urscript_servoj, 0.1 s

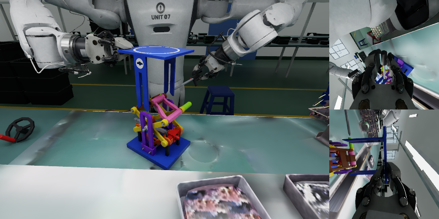R joints -139 37 119 -106 -80 35 -43, 396 -74 330, 10 100 0, 0 0 100, 6. L joints 7 -16 0 -122 144 1 71, 208 154 198, -42 -58 -70, 41 57 -71, 16. Camera 844 18 394, -87 0 -49, 0 100 0
servoj([-2.4310, 0.6503, 2.0801, -1.8526, -1.3948, 0.6144, -0.7587]) # right
rq_move(242) # right
servoj([0.1171, -0.2849, 0.0047, -2.1274, 2.5181, 0.0166, 1.2445]) # left
rq_move(221) # left

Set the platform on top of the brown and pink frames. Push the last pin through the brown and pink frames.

rq_move(255) # right
servoj([0.1152, -0.2943, 0.0037, -2.1230, 2.5202, 0.0146, 1.2440]) # left
rq_move(255) # left
